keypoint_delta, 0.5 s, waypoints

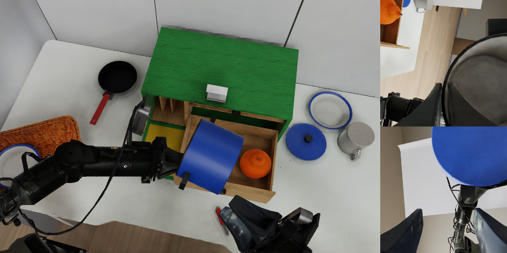R 72 560 111, -73 -8 68, -19 98 -10, 55. L -7 657 227, 95 29 9, 28 -95 15, 5. Camera 990, 0 91 42, 100 0 0

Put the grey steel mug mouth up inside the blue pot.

R523536505505551529556575519 L500499501498502501502492502
